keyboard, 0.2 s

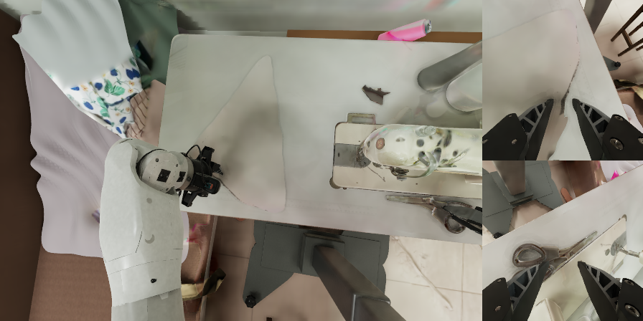R 465 553 -77, -34 90 28, -76 -44 49, 51. L -120 573 2, 31 94 -12, -38 1 -92, 33. Camera 599, -9 99 9, 100 9 0

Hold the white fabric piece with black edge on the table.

R> x1 L> f3 s1 x1
